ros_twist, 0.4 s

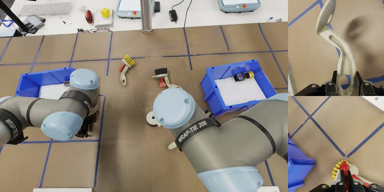R 312 -192 170, 0 -47 -88, -71 62 -32, 5. L 342 269 76, -32 31 -90, 84 -35 -42, 30. Camera 227 -10 687, 41 4 -91, -2 -100 -6

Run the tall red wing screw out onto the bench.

right_twist: {linear: {x: -0.061, y: -0.116, z: -0.062}, angular: {x: -0.28, y: -0.93, z: -1.40}}
right_gripper: {position: 0.000}
left_twist: {linear: {x: 0.000, y: 0.000, z: -0.051}, angular: {x: -0.01, y: 0.01, z: -0.01}}
left_gripper: {position: 0.048}
